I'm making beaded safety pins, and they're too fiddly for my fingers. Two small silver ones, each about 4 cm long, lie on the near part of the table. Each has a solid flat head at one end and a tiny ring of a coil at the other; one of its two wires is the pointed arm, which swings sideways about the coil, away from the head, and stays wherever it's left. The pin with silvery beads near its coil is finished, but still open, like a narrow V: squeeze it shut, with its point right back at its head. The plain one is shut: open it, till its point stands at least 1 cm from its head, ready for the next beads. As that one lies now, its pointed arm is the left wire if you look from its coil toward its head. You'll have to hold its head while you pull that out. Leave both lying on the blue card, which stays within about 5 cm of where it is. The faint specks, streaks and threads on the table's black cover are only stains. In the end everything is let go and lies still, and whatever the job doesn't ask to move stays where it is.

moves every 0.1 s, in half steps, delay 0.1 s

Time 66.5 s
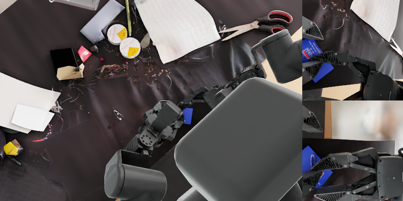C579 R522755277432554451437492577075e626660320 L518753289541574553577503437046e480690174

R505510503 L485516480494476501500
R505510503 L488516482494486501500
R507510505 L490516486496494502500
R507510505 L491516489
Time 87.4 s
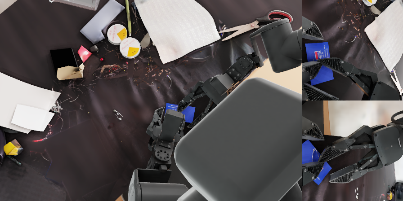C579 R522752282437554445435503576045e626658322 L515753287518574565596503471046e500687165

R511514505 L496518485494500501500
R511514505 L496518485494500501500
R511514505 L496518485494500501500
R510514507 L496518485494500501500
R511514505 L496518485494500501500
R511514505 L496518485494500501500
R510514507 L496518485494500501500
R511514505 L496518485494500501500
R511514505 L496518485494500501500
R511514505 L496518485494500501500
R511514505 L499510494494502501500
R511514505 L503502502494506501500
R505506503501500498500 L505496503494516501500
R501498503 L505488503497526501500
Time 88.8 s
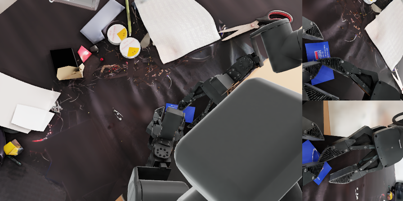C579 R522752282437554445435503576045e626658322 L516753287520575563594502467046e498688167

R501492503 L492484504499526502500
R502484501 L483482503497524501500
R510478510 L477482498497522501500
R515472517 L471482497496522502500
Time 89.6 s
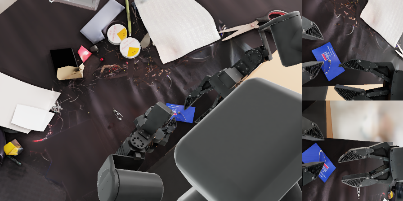C579 R528748285438556445435503576045e629652322 L511748284539578548579498438046e476689174

R504492508 L491498503501506503500
R504492508 L496498499499508502500
R505492511 L496498499499508502500
R506492509 L492500502499506502500
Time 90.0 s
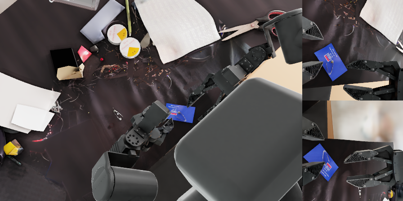C579 R530748287438556445435503576045e630651322 L510748284541579545575499434046e472689175

R504492508 L496500499498508499500
R504492508 L496500499500508500500
R503492507 L493500500
R498492506 L496500499
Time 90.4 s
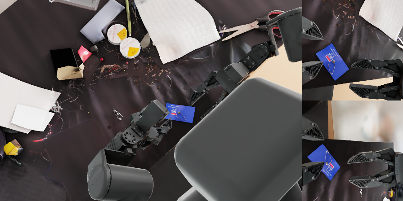C579 R532747288438556445435503576045e631650322 L509747284543580543572498431046e469688176

R496492502
R494494501
R494494501
R494494501
R494494501
R497496501
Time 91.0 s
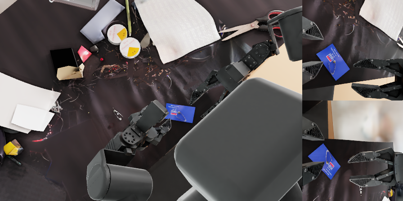C579 R532747289438556445435503576045e631649323 L509747284543580543572499430046e468688177

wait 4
R506486512 L497486501497514501500
R510474524 L493472500497530501500
R515474537 L481470506501536506500
R519478540 L478480504501538506500
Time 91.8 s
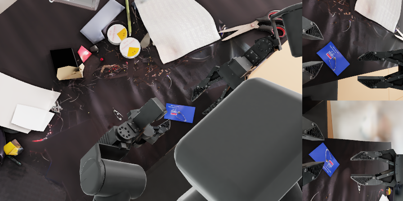C579 R533743291438555444435503576045e632646323 L508744283549580535561497421046e462686180

R522482542 L476486503499538504500
R522486545 L469488503499538504500
R521488546 L469490503499538504500
R521490546 L466492503499538504500
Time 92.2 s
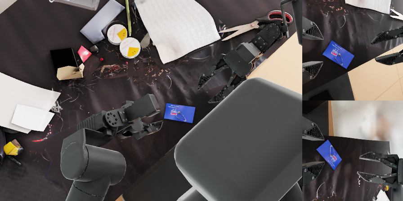C579 R537739299437555444435503576045e634642323 L504740283555581519536498407046e452682188

R514494529 L464494502501538503505
R505500511 L461498504501538506505
L459500503501538506507
L463500504501538503505
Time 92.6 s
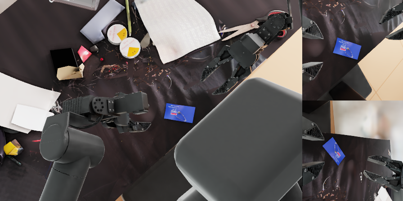C579 R539738304437555445435503576045e634640323 L496739282556583501504499400051e445678197

L463502504501538503506
L463504504501538503500
L464504502502538504506
L466506503502538504505
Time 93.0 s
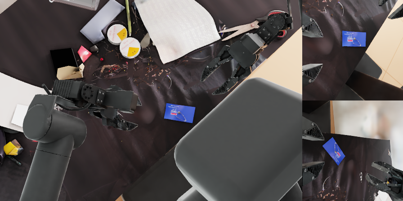C579 R539738304437555445435503576045e634640323 L490739282554584488479499402056e442676206

L469508503501538503507
L469508503501538503505e484470562
L472510502501538503506e483466563
L470510501501536506500
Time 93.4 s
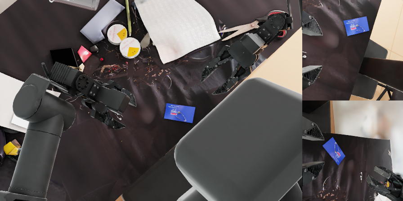C579 R539738304437555445435503576045e634640323 L484740282547584474452500412063e440672217

L483508503501522503500
L489508502501520503500
L490510498501524503500e495474543
L492510502502524501500e492468546
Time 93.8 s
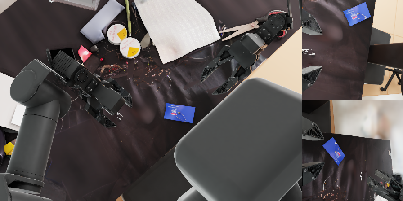C579 R539738304437555445435503576045e634640323 L480742282540585467436500423066e440669225

L488506499501514503500
L493506500501514503500
L496510499499518502500
L496512499500522500500e508480542
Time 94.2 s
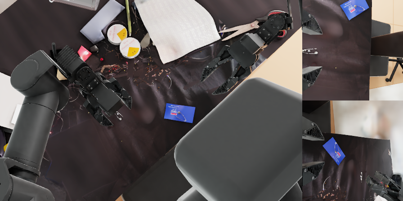C579 R539738304437555445435503576045e634640323 L478743282535586463427500432066e440665232

L496510499502518501500e502474536
L491506499499508504500
hold
hold
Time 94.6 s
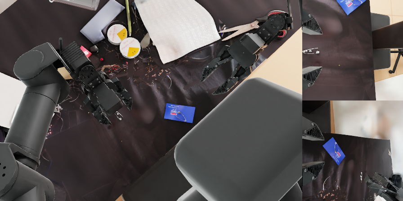C579 R539738304437555445435503576045e634640323 L478745282530586460421499439066e441662237

hold
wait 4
L501516498500500500469
L499530497500498500469
L500526493500500500477
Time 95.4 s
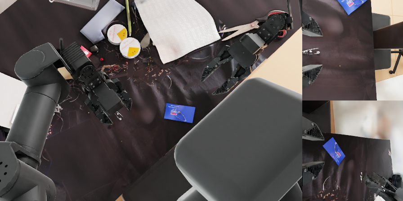C579 R539738304437555445435503576045e634640323 L478747282531587460421499438051e441663238

L499520494500500500487
L501520498500500500493e503496509
L501520496500500500495e503496509
L498516496
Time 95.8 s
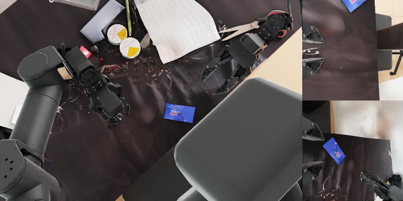C579 R539738304437555445435503576045e634640323 L478751282531586461422500438032e443664239

L497512498
L501510498
L499512497
L501512498
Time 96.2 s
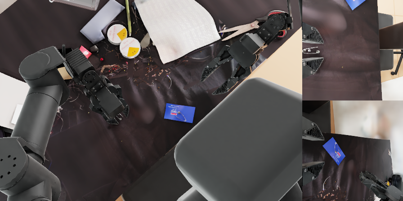C579 R539738304437555445435503576045e634640323 L478753282531587461422500438031e444664240

L498512499
L498510499
L498510499
L498510499
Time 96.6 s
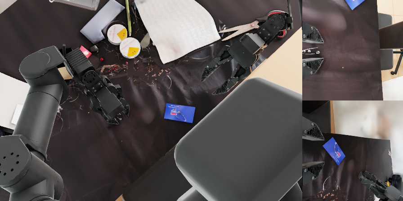C579 R539738304437555445435503576045e634640323 L478754282531586460421500439032e444664241

L497510498
L497510498
L497510498
L497510498
L497510498
L497510498
L497510498
L497510498
L497510498
L497510498
L497506498499498502468
L497504498499498502468
L499500497500500500477
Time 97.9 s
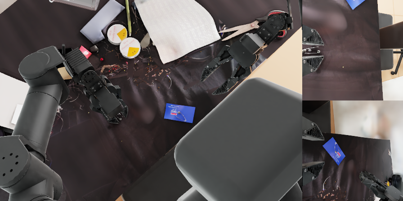C579 R539738304437555445435503576045e634640323 L477753282531586460421500438015e444664240

L500500500500500500495
L500500500
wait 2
L520474502500486500496
L543448505500472500496
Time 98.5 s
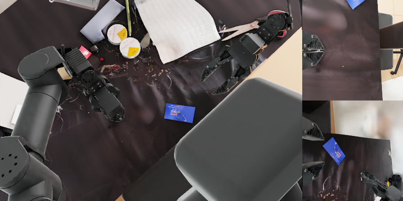C579 R539738304437555445435503576045e634640323 L478752282532586461423499436006e443664239

L561452506501474498496
L571472506501478498496
L575482504501480498496
L573488504501480498496
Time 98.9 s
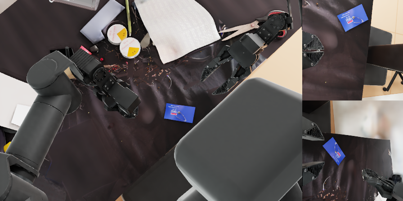C579 R539738304437555445435503576045e634640323 L489745284538587468437499422006e438663231

L574492505501482498496
L574494505501482498496
L576496506501482498496
L577500505501482498496
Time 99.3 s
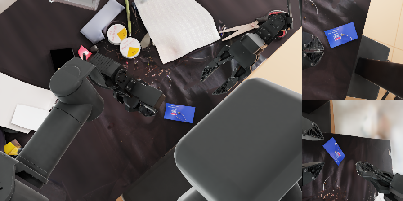C579 R539738304437555445435503576045e634640323 L506744286543587475451500413006e440667228

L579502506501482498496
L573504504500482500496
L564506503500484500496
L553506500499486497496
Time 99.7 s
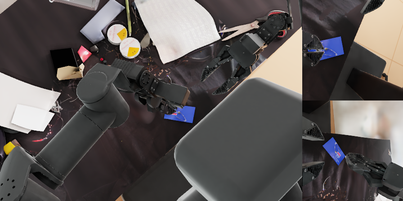C579 R539738304437555445435503576045e634640323 L518744288546587481462500408003e443671228

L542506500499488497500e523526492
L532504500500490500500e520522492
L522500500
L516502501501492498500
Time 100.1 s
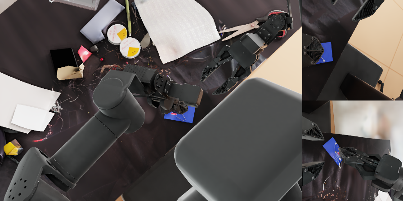C579 R539738304437555445435503576045e634640323 L525746288547587484470500405000e447675228

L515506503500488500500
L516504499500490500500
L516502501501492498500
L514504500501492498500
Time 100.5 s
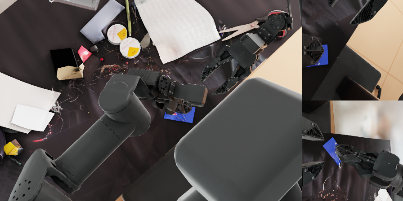C579 R539738304437555445435503576045e634640323 L528747288549587488477500403000e449677226

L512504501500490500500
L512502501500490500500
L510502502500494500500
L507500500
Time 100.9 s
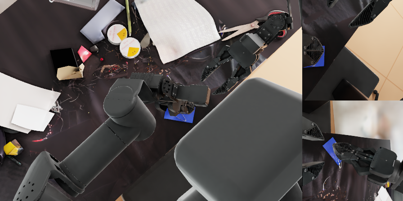C579 R539738304437555445435503576045e634640323 L530748288549587491483500401000e450678225

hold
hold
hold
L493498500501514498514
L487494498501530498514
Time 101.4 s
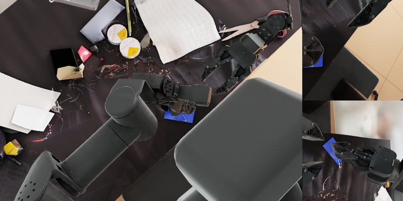C579 R539738304437555445435503576045e634640323 L531748288549586490481500402001e450678226

L471496504502536501527
L462498505501536503519
L453502504499534502526
L458502505500530500519
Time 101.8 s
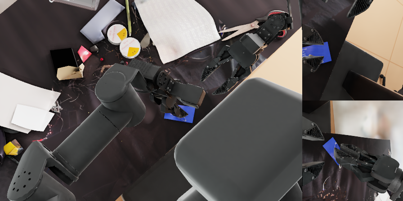C579 R539738304437555445435503576045e634640323 L525747288545586477454500411031e448674232

L466504503502520501512
L474504502501518503512
L478504500499518502508
L482502502500516500506
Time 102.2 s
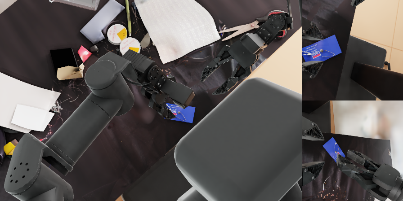C579 R539738304437555445435503576045e634640323 L519747288541587471443500418046e448671236

L483502500500512500500
L486502500500510500500
L487502501500516500500
L487504501500522500500
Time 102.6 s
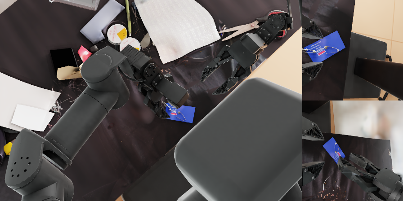C579 R539738304437555445435503576045e634640323 L517748288538586468435501424050e449670239

L487506501500524500500
L490504500499514502500
L496502502
hold
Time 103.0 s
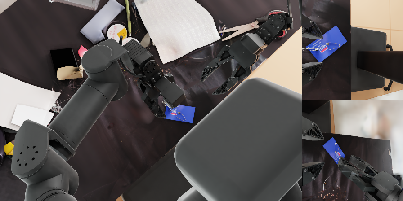C579 R539738304437555445435503576045e634640323 L515749288534587463426500433050e451669243

hold
hold
L501504498500498500477
L502510497500494500477
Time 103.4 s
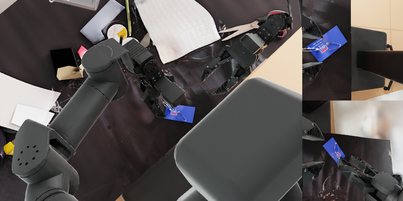C579 R539738304437555445435503576045e634640323 L515749288534587463426500433047e451669243

L502516497500494500476
L502516497500496500487
L501512498499498502493
L501512498
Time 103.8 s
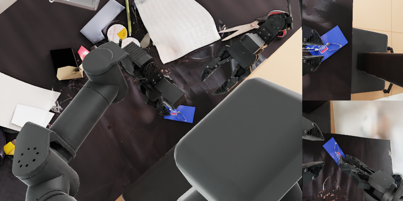C579 R539738304437555445435503576045e634640323 L515751288535587464428500430022e451669243

L501512498
L499512497
L500510500
L500506500
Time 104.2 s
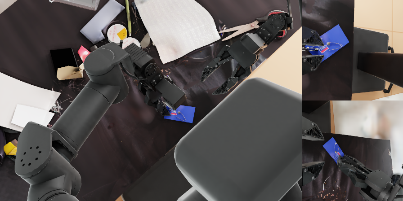C579 R539738304437555445435503576045e634640323 L515753288535587464429499430020e452670243

hold
hold
hold
L501502498500500500486
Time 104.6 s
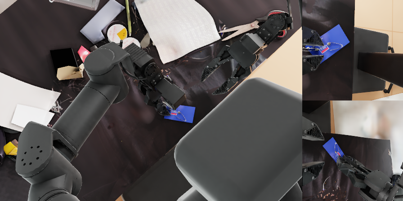C579 R539738304437555445435503576045e634640323 L515753288535587464428499430020e452670243

L501502498500500500486
L501502498500500500491
hold
hold
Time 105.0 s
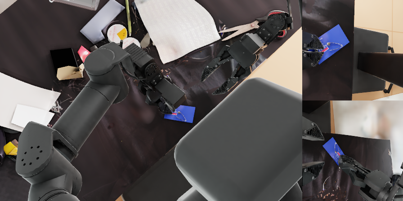C579 R539738304437555445435503576045e634640323 L515753288535587464428500430006e452670243

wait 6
L498498499
L498492499500504500500
L498492492500518500500
L501494488500530500500
L502496490500534500500
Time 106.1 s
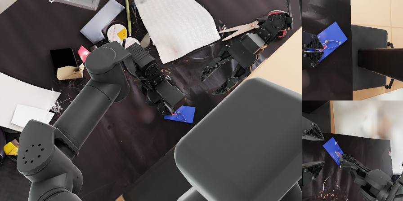C579 R539738304437555445435503576045e634640323 L515753286531587461423500437006e453670245

L501498488500532500500
L500498493500524500500
L499498494500520500500
L497498493502522501500
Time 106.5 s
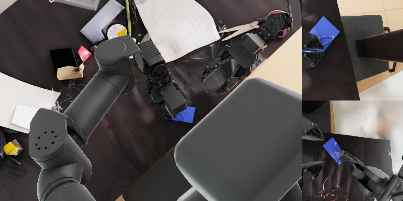C579 R539738304437555445435503576045e634640323 L516753283523586455411500454006e458669250

L499500494502520501500
L498502499500512500500
L497504501
L496502502
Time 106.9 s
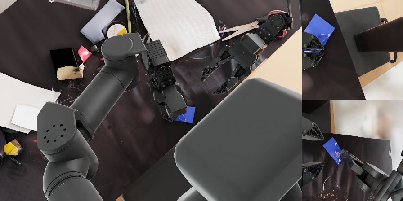C579 R539738304437555445435503576045e634640323 L516753282518587453407500464006e461668253

hold
hold
hold
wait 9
L498500503501498503509
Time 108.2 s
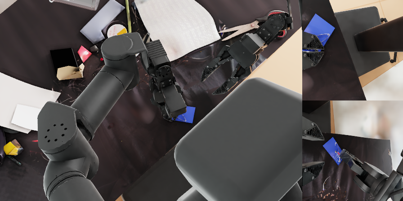C579 R539738304437555445435503576045e634640323 L516753282518586453406501465006e462668253

L498500503501498503509
L496500502500500500507
L494500501
L494500501
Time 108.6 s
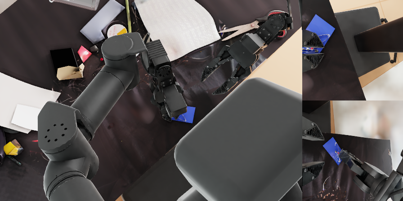C579 R539738304437555445435503576045e634640323 L516753282519586453407501464013e462668253

hold
hold
L497492501
L500482500
L503474502500500500514
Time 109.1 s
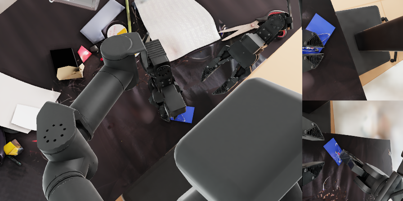C579 R539738304437555445435503576045e634640323 L515753282517587453407499464014e461668253

L507470507501500498514
L506472509502500497527
L505472511501500496521
L504482508499500497514e494480513
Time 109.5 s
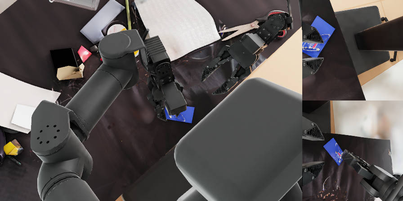C579 R539738304437555445435503576045e634640323 L515748283517587453407499464035e459666253

L507492505501500498505e496484512
hold
L506496499
L506496499
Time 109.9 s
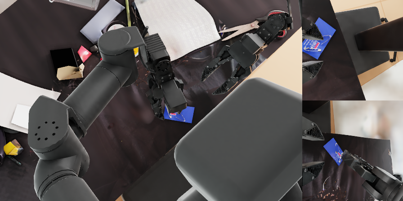C579 R539738304437555445435503576045e634640323 L514747284517587454407499464044e458664254

L506496499
L506498499
hold
hold
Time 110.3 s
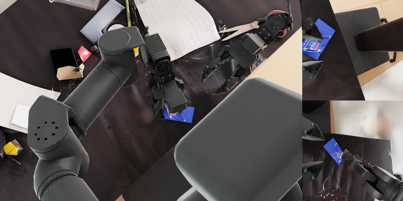C579 R539738304437555445435503576045e634640323 L515747284517587454407500464044e458664254

hold
L504502498498502499478
L506506495498502499478
L506510492500500500471
L504512491500500500482
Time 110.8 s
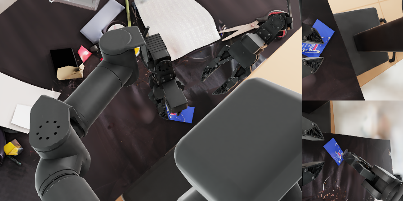C579 R539738304437555445435503576045e634640323 L516747283518587453407500465025e458664254

L504512491500500500479
L503512492500500500486
L503512492499502502494
L505514493
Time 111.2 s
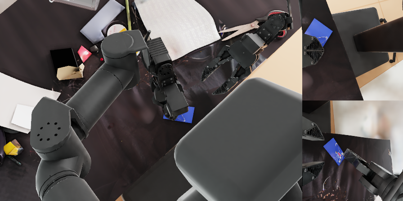C579 R539738304437555445435503576045e634640323 L517749282518587453406500465000e459665253

L499512494
L493512495
L494508498
L495508497
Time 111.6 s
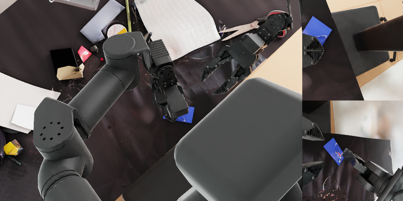C579 R539738304437555445435503576045e634640323 L516751281517587453406500465000e460666253

L495508497
L492510497
L492510497
L495506497
